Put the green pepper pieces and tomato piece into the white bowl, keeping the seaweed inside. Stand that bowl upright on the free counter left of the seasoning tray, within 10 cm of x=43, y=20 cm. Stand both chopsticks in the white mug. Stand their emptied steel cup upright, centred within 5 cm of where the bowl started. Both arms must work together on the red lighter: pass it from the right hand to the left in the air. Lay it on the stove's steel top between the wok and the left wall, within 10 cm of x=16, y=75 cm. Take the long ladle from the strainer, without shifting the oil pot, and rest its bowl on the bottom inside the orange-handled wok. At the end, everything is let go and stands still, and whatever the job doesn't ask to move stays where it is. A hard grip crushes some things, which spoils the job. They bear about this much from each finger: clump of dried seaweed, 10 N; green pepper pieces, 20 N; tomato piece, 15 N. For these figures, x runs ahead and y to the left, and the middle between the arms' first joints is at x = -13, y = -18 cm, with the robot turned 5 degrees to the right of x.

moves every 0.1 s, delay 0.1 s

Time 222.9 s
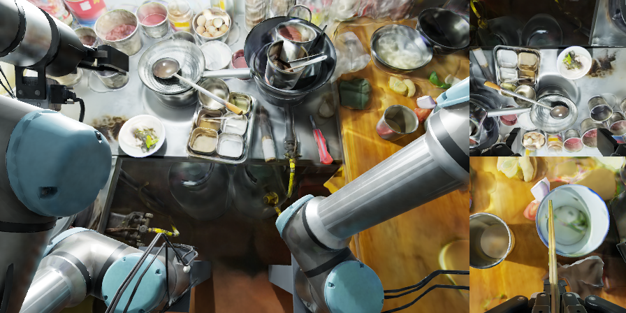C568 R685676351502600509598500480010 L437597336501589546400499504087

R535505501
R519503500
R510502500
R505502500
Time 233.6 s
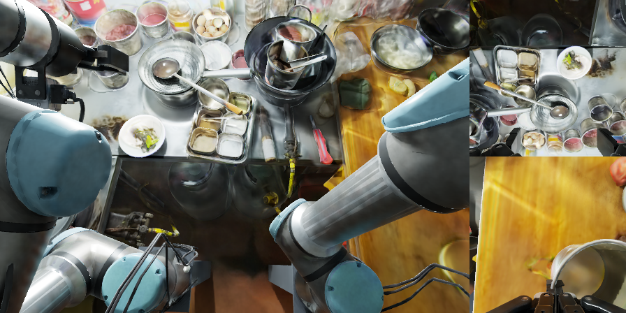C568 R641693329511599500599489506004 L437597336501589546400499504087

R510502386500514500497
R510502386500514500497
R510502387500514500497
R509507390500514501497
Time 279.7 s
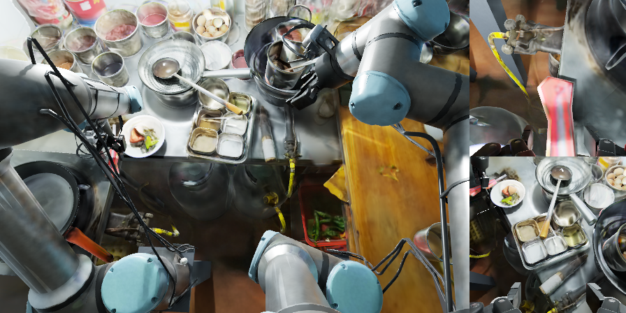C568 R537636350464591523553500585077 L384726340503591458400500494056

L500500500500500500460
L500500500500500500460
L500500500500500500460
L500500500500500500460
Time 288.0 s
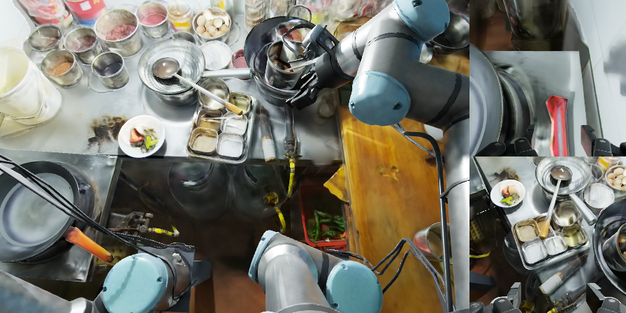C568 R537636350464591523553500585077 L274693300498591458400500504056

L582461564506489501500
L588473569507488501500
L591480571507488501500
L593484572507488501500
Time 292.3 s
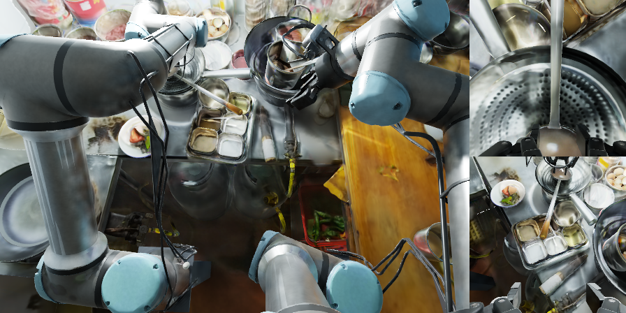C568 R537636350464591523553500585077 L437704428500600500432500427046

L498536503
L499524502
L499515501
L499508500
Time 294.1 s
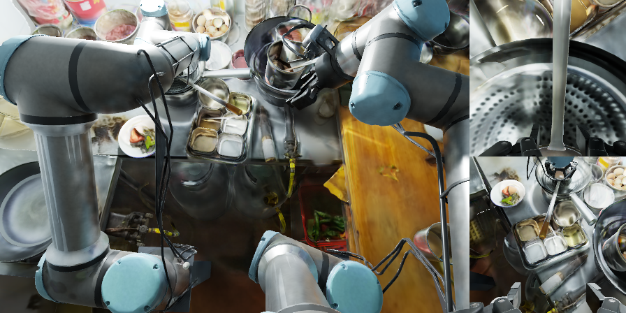C568 R537636350464591523553500585077 L438715427500600500432500427047

L501497501
L500497501500500500466
L500498501500500500477
L499498501501500500477
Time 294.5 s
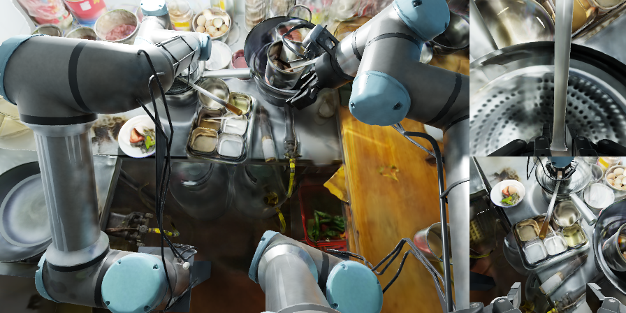C568 R537636350464591523553500585077 L439715426500600499432499427023

L499499501501500500477
hold
hold
L499502499
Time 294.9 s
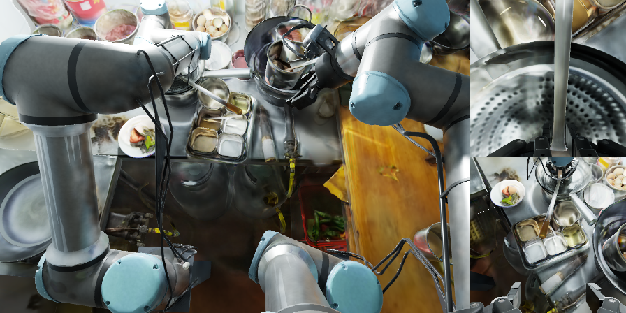C568 R537636350464591523553500585077 L439714427500600500432500427023

L499502499
L500490499
L500478499
L500453499
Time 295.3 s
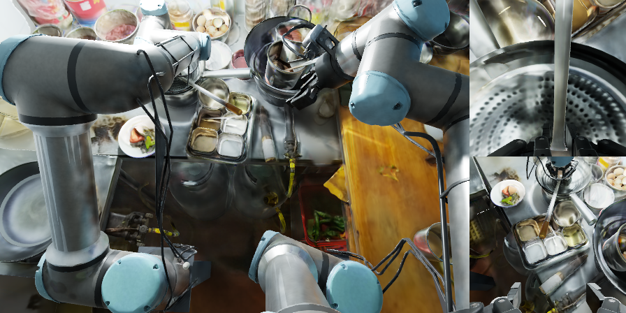C568 R537636350464591523553500585077 L438713427500600500432500427023

L500431500
L496412494500498500490
L492401488500497500490
L477415466500492499490
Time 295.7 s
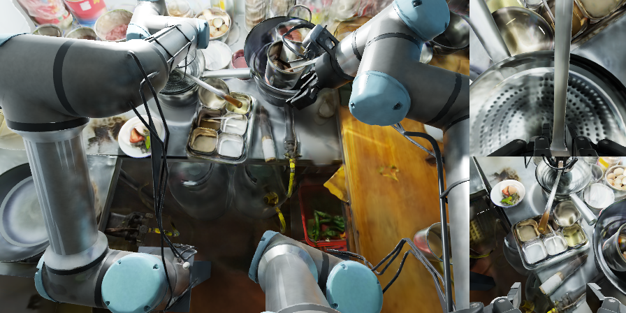C568 R537636350464591523553500585077 L438700426500600500432500427023

L464432447500489499490
L452457428499485499490
L445477416499482498490
L441489409499481498490
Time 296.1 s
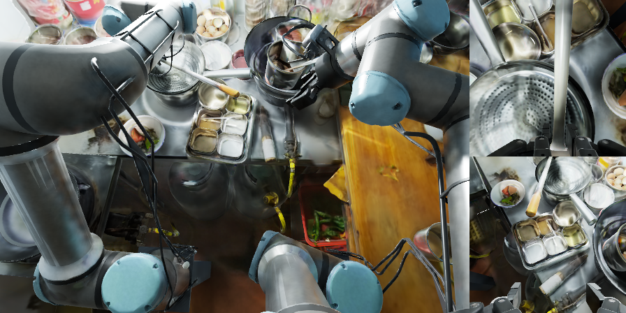C568 R537636350464591523553500585077 L430682416500600500438500421023

L439497406499480498490
L438500404500479499490
L437502404500479499490
L437503404500479499490
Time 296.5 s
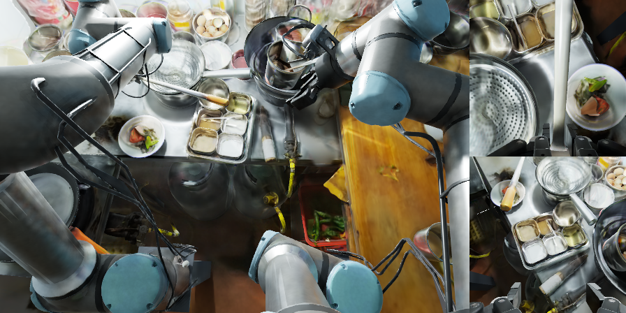C568 R537636350464591523553500585077 L416680393502600500452500412023

L437503404500479499490
L437503404499479498490
L437503404499479498490
L437503404499479498490
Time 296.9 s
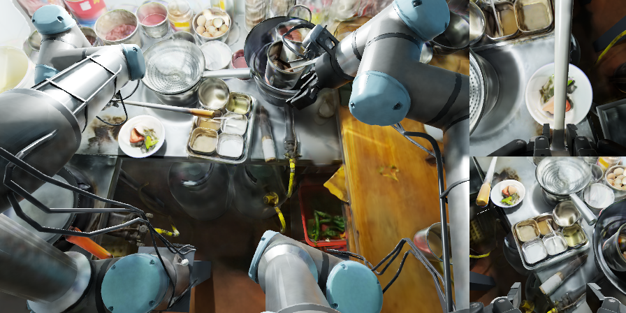C568 R537636350464591523553500585077 L398681368503600500470501405023

L438503404499479498490
L438503404500479498490
L438504404500479499490
L438504404500479499490
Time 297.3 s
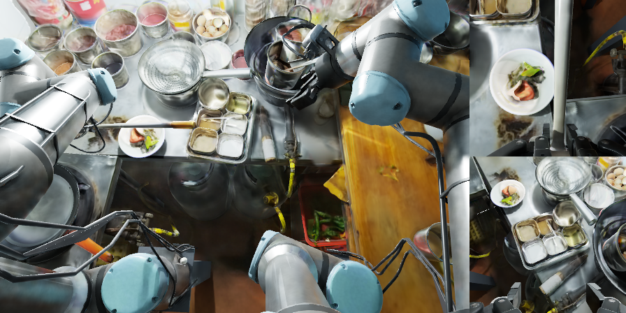C568 R537636350464591523553500585077 L384681348504600500485500401023

L437504404500479499490
L437503404500479498490
L437503404499479498490
L440503407499480498490
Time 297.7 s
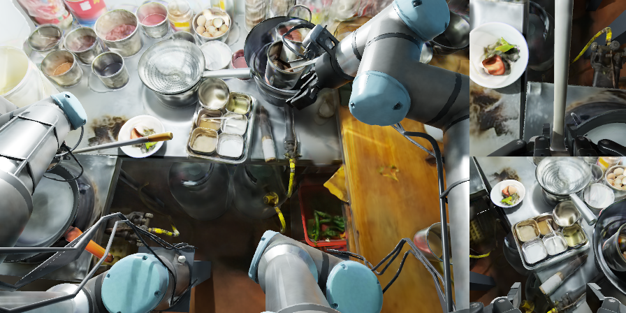C568 R537636350464591523553500585077 L369682325505600501502501400023

L442503410499481498490
L453502426500485499490
L463502441500488499490
L476501461500492499490
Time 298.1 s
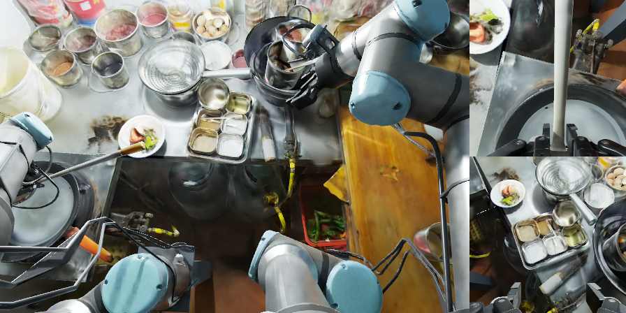C568 R537636350464591523553500585077 L355683304506600501518500402023

L486501477500495499490
L493501488
L497501495
L498501499
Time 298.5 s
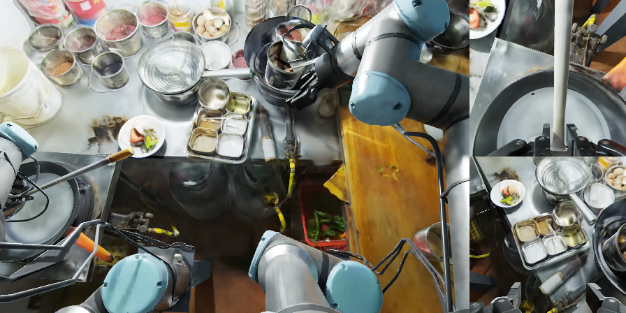C568 R537636350464591523553500585077 L350683296506600502523500403023

hold
hold
hold
hold
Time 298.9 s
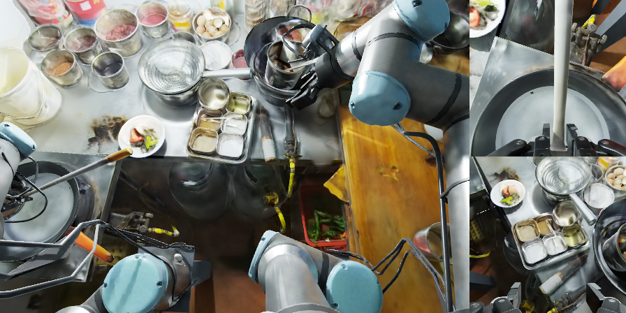C568 R537636350464591523553500585077 L350683296507600501524500403023

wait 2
L502512501
L503524502
L504543502
L505560501
L504570500
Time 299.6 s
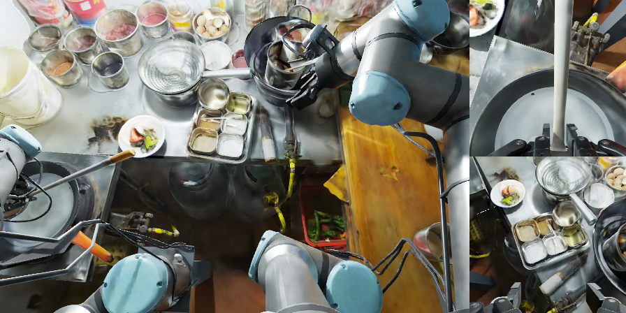C568 R537636350464591523553500585077 L350688297506600502523500403023

L503576500
L502567499
L502556499
L502541498
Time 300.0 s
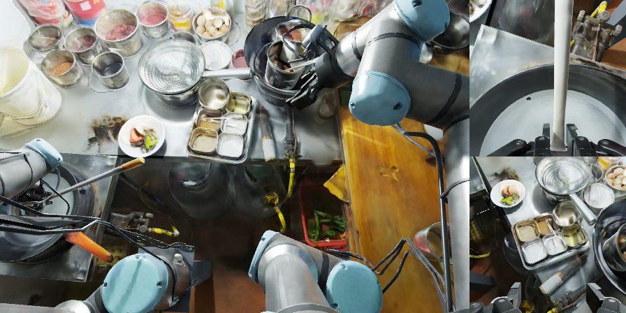C568 R537636350464591523553500585077 L351705297506600502523500403023

L502530498
L501519498
L501512498
L501507498500500500519
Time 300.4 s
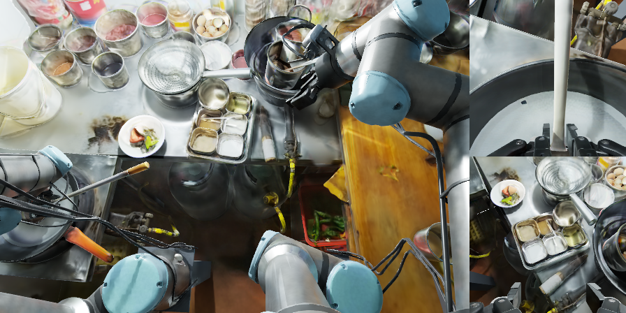C568 R537636350464591523553500585077 L351713297506600502523500403023

L501504499500500500519
L501502499500500500519
L501501499500500500519
L501501499500500500515
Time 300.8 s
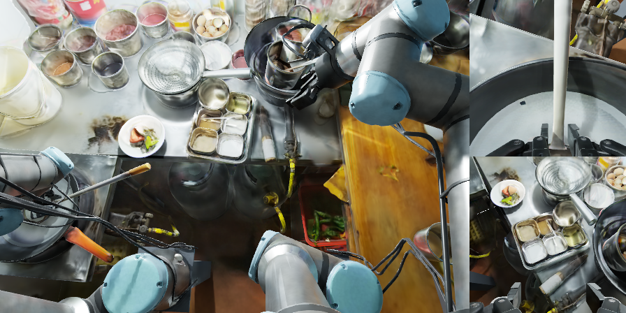C568 R537636350464591523553500585077 L351714297506600502523500403034

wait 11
L497490499
L495480499
L490457498
L485437497
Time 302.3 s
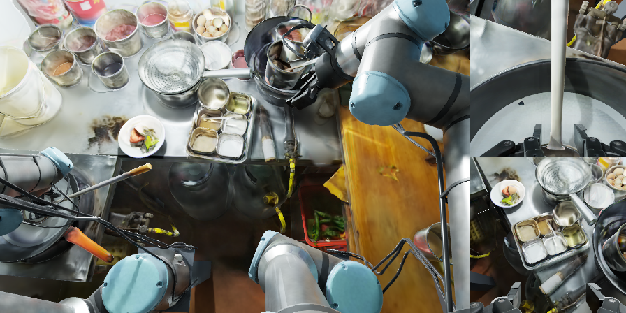C568 R537636350464591523553500585077 L351713297507600501523500403041

L482422496
L480413495
L482421495
L485431496
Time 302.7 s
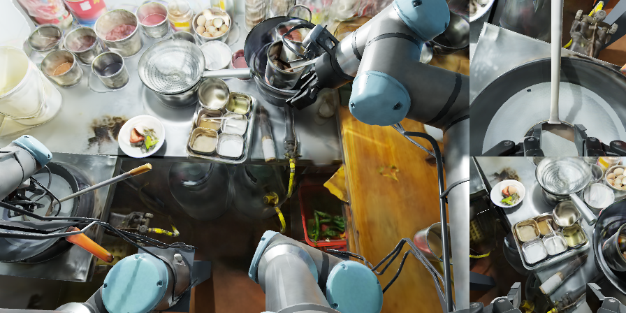C568 R537636350464591523553500585077 L347696296507600501523500403041

L489452497
L493469498
L496482499
L498491499
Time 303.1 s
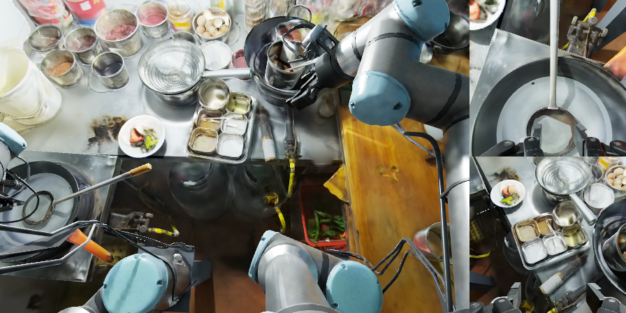C568 R537636350464591523553500585077 L344684295507600501523500403041

L498495500
L499497500
L499498500
hold
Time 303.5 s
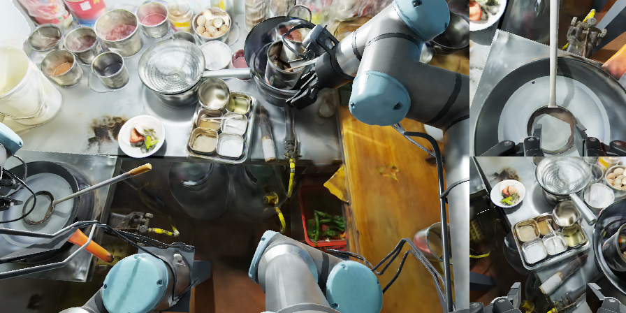C568 R537636350464591523553500585077 L344682295507600502523500403041

hold
hold
hold
hold
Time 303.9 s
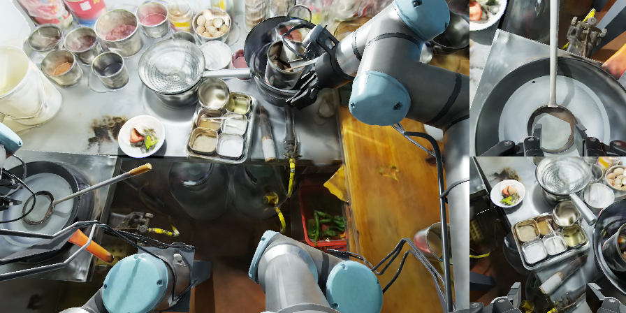C568 R537636350464591523553500585077 L344682295506600502523500403041

hold
hold
hold
hold
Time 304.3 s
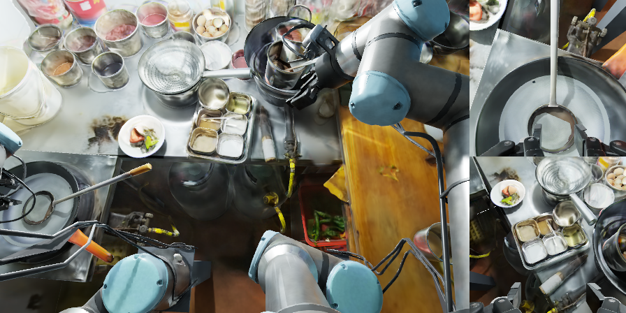C568 R537636350464591523553500585077 L344682295506600502523500403041

hold
hold
hold
hold
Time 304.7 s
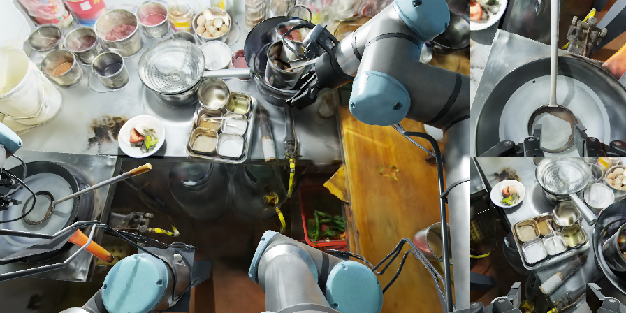C568 R537636350464591523553500585077 L344681295506600502523500403041

done
